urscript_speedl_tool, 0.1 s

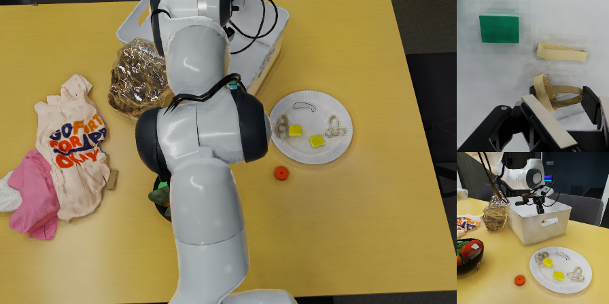R -35 972 792, 8 99 14, -67 -6 74, 53. Camera 1014, 0 92 40, 100 0 0

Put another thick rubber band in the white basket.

speedl(in_tool([0.003, 0.001, 0.004, 0.00, 0.00, 0.00]), a=5)
rq_move(215)
